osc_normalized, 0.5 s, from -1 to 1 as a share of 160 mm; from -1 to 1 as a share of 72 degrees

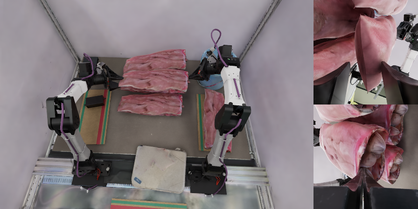R 460 -205 229, 37 68 -63, -9 -65 -76, 0. L 450 184 172, 41 -85 -32, 22 -25 94, 55. Camera -110 -48 968, 47 2 -88, 4 -100 0

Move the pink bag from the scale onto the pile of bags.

[0.092, -0.083, -0.196, -0.038, 0.010, -0.024, 1.00, 0.079, 0.054, -0.238, 0.026, 0.049, 0.037, -0.75]
